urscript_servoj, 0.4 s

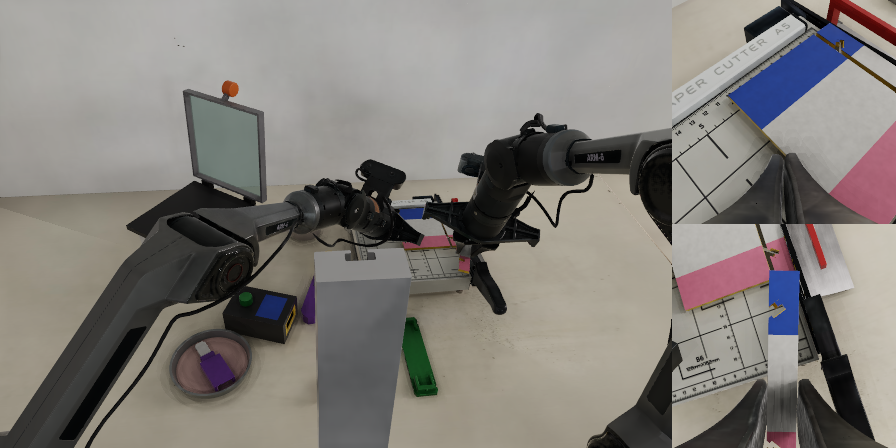R joints 12 93 -57 -5 35 34, 365 -235 78, 38 2 -93, -31 -94 -15, 15. L joints -44 148 -122 -2 20 2, 498 -146 16, 55 -50 -67, -67 -74 0, 0. Camera -227 20 603, 78 -7 -62, -9 -100 0
servoj([0.2140, 1.6238, -1.0007, -0.0824, 0.6075, 0.6017]) # right
rq_move(216) # right
servoj([-0.7668, 2.5873, -2.1355, -0.0319, 0.3518, 0.0416]) # left
rq_move(255) # left

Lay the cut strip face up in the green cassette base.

servoj([0.5955, 1.6045, -0.7079, -0.4454, 0.4646, 1.1217]) # right
rq_move(233) # right
